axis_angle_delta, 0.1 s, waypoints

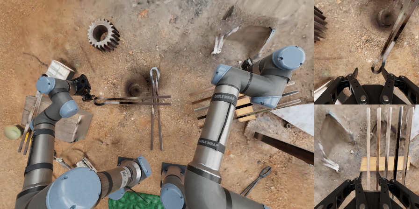R 624 -476 158, 0 0 -100, -94 -35 0, 48. L 514 401 123, 2 -2 -100, -87 -49 -1, 79. Camera 464 -166 956, -1 16 -99, 6 -98 -16

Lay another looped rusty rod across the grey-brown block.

right position: 0.0 0.0 -0.1; rotation: -0.50 0.33 -0.80 0.3; gripper: 4.8
left position: -1.6 -11.6 -2.9; rotation: -0.02 -0.04 -1.00 13.6; gripper: 7.9
